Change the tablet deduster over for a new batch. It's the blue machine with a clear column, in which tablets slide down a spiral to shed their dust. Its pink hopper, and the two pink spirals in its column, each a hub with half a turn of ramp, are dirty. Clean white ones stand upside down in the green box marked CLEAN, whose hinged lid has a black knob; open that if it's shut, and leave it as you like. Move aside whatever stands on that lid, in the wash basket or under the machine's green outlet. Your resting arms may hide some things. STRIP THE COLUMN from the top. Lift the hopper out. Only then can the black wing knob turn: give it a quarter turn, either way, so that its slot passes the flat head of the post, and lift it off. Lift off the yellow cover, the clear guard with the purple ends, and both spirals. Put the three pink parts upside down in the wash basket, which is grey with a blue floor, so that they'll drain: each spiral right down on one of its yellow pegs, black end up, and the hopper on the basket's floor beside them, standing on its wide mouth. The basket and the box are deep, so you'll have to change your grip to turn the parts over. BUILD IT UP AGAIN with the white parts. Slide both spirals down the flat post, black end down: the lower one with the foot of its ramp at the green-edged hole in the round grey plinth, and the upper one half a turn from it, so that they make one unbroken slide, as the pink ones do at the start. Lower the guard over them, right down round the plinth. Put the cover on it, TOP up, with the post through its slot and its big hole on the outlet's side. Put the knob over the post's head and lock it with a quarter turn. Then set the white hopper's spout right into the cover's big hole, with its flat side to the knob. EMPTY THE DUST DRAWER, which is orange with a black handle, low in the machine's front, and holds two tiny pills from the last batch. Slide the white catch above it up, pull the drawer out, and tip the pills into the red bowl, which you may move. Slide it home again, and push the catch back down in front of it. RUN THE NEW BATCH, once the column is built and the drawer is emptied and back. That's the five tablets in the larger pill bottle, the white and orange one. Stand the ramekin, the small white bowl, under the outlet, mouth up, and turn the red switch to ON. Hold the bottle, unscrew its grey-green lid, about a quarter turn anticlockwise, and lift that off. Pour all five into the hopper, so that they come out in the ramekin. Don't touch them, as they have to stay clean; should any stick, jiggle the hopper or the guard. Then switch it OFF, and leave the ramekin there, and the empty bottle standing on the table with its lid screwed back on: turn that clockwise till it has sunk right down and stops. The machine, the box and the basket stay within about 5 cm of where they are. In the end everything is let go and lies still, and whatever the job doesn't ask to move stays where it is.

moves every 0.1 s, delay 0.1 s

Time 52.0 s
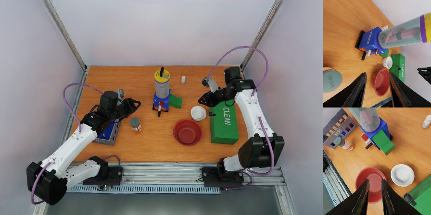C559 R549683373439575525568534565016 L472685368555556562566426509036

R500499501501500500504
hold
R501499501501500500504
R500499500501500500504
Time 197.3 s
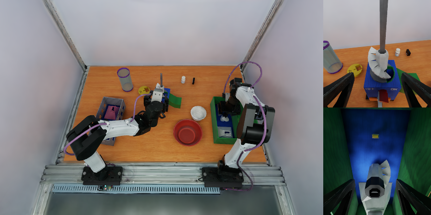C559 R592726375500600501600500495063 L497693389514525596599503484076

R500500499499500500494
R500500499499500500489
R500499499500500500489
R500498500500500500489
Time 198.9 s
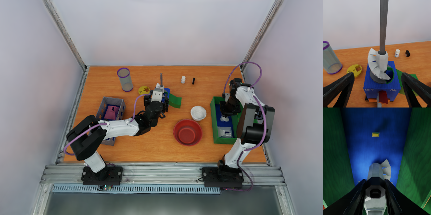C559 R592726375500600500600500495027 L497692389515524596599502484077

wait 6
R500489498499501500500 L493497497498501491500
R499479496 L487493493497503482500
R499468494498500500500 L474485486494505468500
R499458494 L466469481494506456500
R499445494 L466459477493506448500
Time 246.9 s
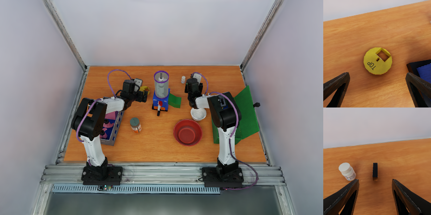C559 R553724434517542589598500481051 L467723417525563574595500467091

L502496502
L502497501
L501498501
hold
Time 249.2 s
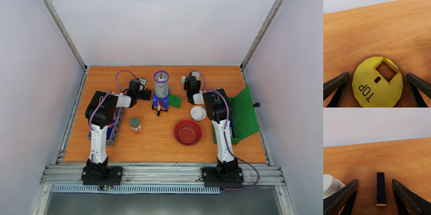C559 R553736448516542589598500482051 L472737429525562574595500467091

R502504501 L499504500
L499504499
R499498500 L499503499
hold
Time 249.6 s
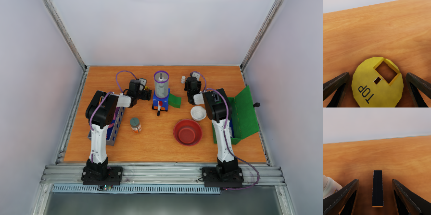C559 R554738448516542589598500482051 L472737429525562574595500468091

hold
hold
R499500500500500500494 L500500499500500501494
R499500499500500500494 L500501499500500501494
R500500499500500500489 L500500499500500501489
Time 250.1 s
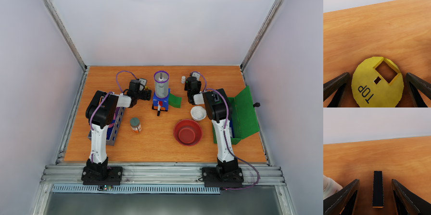C559 R554738448516542589598500482047 L472737429525562574595500468088

R500500499500500500489 L500501499500500500489
R500500499500500500489 L500501499500500500489
R500500499500500500489 L500501499500500500489
R500500499499500500489 L500501499500500500489
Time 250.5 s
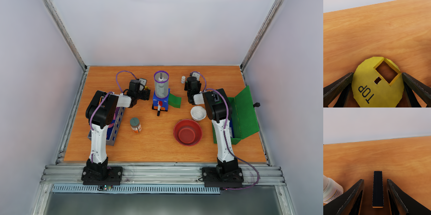C559 R554738448516542589598500482033 L472737429525562574595500468076

R500500499499500500489 L500501499500500500494
R500501499499500500489 L500501499500500500494
R500501499499500500489 L500501499500500500494
R500500499499500500490 L500501499500500500504
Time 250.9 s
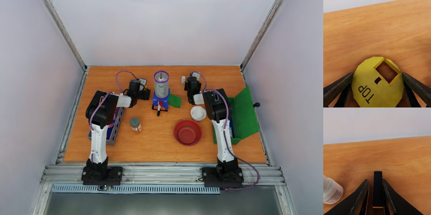C559 R554738448516542589598500482017 L472737429525562574595500468075

R500500499499500500492
R500501499499500500494
R500501499499500500495
R500501499499500500495
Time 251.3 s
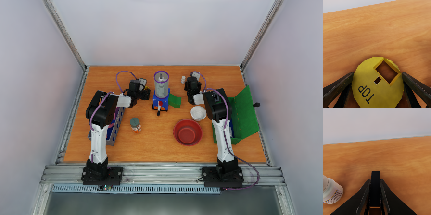C559 R554738448516542589598500482012 L472737429526562574595500468075

R500501500500500500504
R500500500
hold
hold
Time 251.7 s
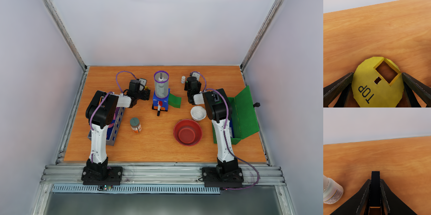C559 R554738448516542589598500482012 L472737429526562574595500468075

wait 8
R499489499499499500500 L499491497498501501500
R498478499 L499482495497501501500
R493456489501493503500 L498459493496502502500
R489434480504487506500 L496437491496504502500
R484421464509479510500 L494415492498507501500
R481418453513473512500 L494397496501510500500
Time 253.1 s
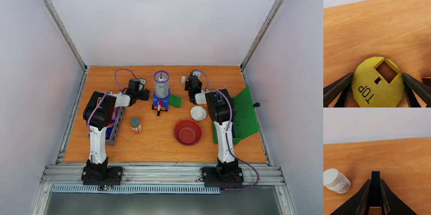C559 R552730444509545589599502489012 L471733425525567570594499467075

R481428445515469511500 L494393495502512499500
R480438442515467510500 L489399491501513500500
R478441441517465509500 L489408483499514501500
R476438439518464508500 L491413478497515502500
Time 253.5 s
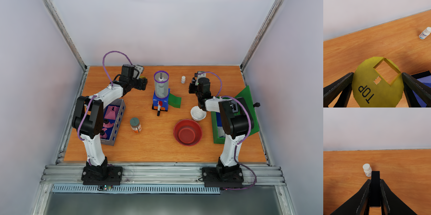C559 R549712426482538591598513514012 L470705426532565569591499460075

R475434438520464507500 L496413472497517502500
R475433436521463506500 L500411467498518501500
R476436434522463505500 L505412460499520500500
R477442432521463504500 L509413454500521500500
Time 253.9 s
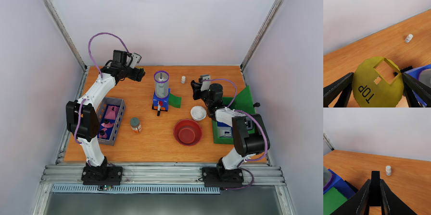C559 R544695408452522585587517545012 L470682423539566564586499448075

R478447431520464502500 L518421447501523499500
R479449431520465500500 L526428441503525499500
R483457442518471499500 L538450435503525498500
R487469453514477498500 L548466431503525497500
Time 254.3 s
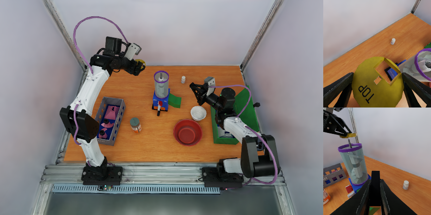C559 R539676390427504569569508572012 L474662413550565557576500435075

R492490471507485498500 L545480437503522497500
R495504484501491498500 L536490447502518498500
R498510493499496498500 L518492468502511498500
R500511496 L507489484503506498500
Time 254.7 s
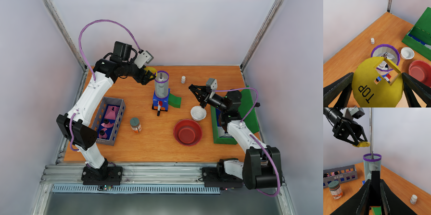C559 R537668381418498557557500582012 L489659396561565545561498421075

R501509498 L499485493504504497500
R501509498 L498482494505503497500
R501507498 L498482494505503497500
R501504499 L498482494505503497500
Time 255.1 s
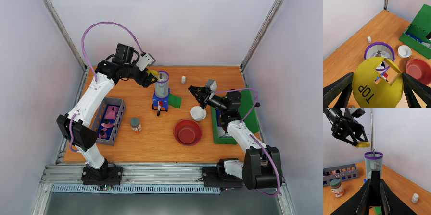C559 R537670381417499556556500583012 L491661394562566543559497420075

L498483495505503497500
L498486496504502498500
L499492499503501499500
hold
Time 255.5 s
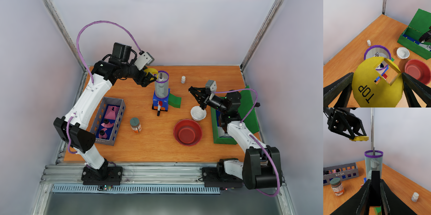C559 R537671381417500556556500583012 L490656393564562545557499418075

L501502502
L501503502
L500503502
L500503502
L500503501
L500503501
L500503501
L500503501
L500503501
L500503501
L500503501
L500503501
L500503501
L500502501
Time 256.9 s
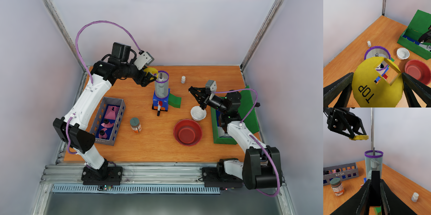C559 R537671381417500556556500583012 L490655393565562545557500418075

L500502501
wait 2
L508502508499498500500
L515502514499497500500
L524502521500496500500
L530496523501496499500
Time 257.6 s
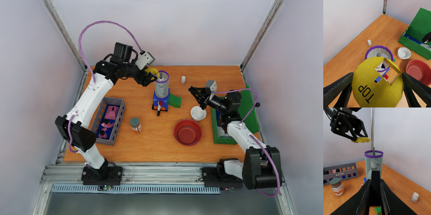C559 R537671381417500556556500583012 L492658395563564544558499419075

L530491520503496498500
L527488519504496498500
L517494513503496498500
L511499508502497498500
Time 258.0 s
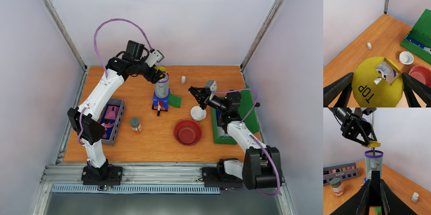C559 R537671381417500556556500583012 L501661402562564545559500419075

L505499503502497498500
L503497501
L502495499
L500492500
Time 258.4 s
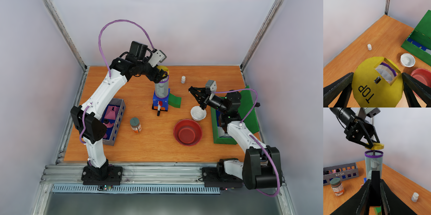C559 R537671381417500556556500583012 L503663403562564546560499420075

L499492500
L499492500
L499492500
L500492500
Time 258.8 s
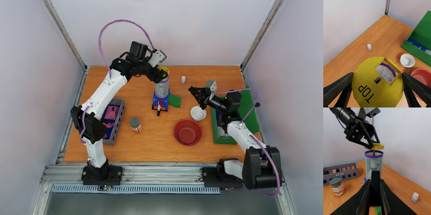C559 R537671381417500556556500583012 L503663403562563546561499420075

L500492500
L500492500
L499493500
L499493499
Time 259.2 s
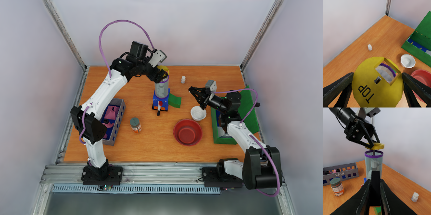C559 R537671381417500556556500583012 L503662403562563547561499421075

L499495499
L499498498
L499500497
L499501497
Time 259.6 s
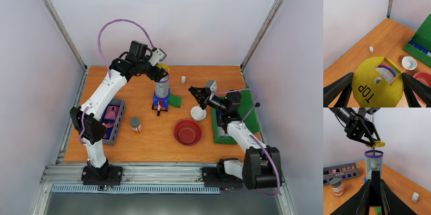C559 R537671381417500556556500583012 L503660404562561550562501422075

L499502497
L500502497
L500502497
L500502497
L500502497
L500501497
L501500498
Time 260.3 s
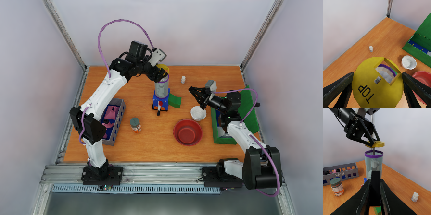C559 R537671381417500556556500583012 L503661403561562549562501422075

hold
hold
hold
hold
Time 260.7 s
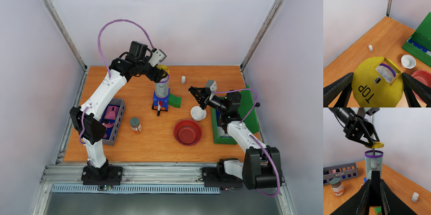C559 R537671381417500556556500583012 L502661403561563548562500421075

hold
L500502501
L501505502
L501509502
L501513502
L501516502
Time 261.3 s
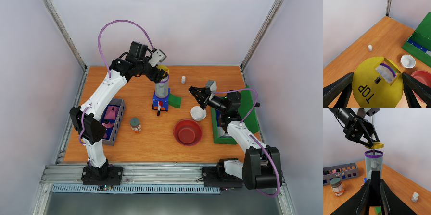C559 R537671381417500556556500583012 L502662403561563548562500421075

L501515503
L501515503
L500515503
L501511502
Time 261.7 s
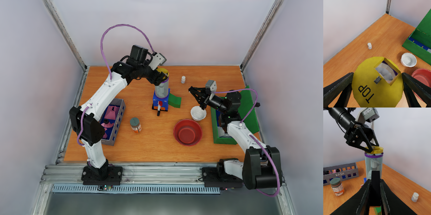C559 R537671381417500556556500583012 L502667402561563547561499421075

L501507502
L501505502
L500505502
L500505502
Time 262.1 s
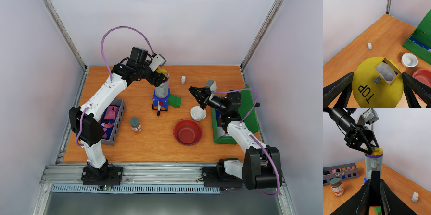C559 R537671381417500556556500583012 L502668402562562548561500421075

L501505502
L501505502
L500505501
L500505501
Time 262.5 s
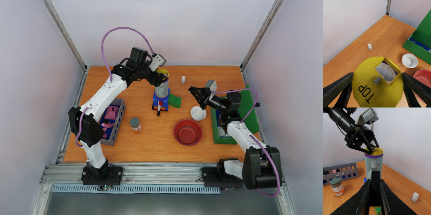C559 R537671381417500556556500583012 L503668402562561548561500421075

L500505502
L500505501
L500505501
L501505501
L500505501
L500505501
L500505502
L500504501
L500504501
L500504501
L500504501
L500504501
L500504501
L500504501
L500504501
L500504501
R495498504497498497500 L500504501499500501517
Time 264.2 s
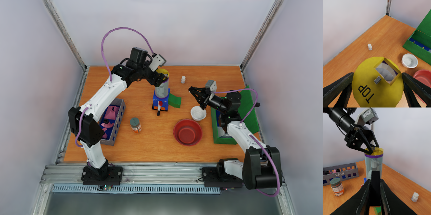C559 R537671381417500556556500583012 L503668402562561549561500421075

R489496507493496493500 L501504501499500501517
R482487512492493489500 L500503500499500501513
R477480515492490486500 L499495497
R471484515491487485500 L490480489502501499500
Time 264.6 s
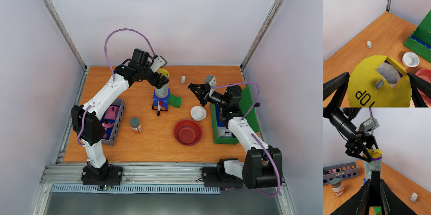C559 R535665384416505555555499584012 L503672404561564547561499421091

R469492513489486483500 L482470482
R468498512488484483500 L468457473504503491500
R467500510488482483500 L456443466507504484500
R468502509489481484500 L451447469512507474500
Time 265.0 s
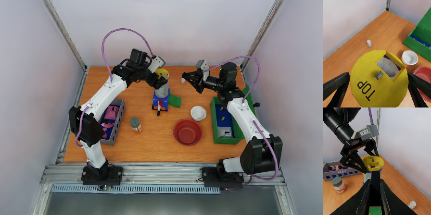C559 R527656391413519545545496589012 L499670401562564546561497421091

R469504506489480485500 L457452478517509467500
R470507503489480487500 L467470485519513465500
R471509501489480489500 L473480490519516466500
R472508501491481491500 L475482491522519469500
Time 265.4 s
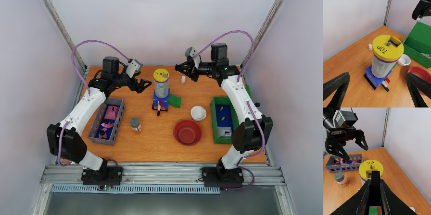C559 R519653399411534531532495595012 L481667395575543550559488420091

R473506502493482493500 L474478488524521472500
R480506496495486496500 L473475484527523477500
R487507488495489498500 L472477483528525482500
R492507482494492500500 L471489487523523488500
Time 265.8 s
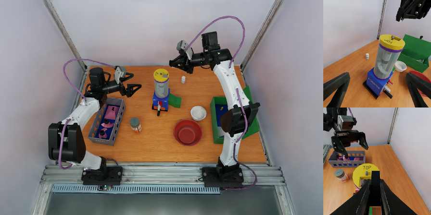C559 R513654405411542520521496598012 L470671396588516545547486413091

R493501484496493501500 L470502491517520493500
R492498487498494502500 L481500490512515496500
R492497489499494502500 L492493488509511498500
R492497491499495503500 L501488487507508499500
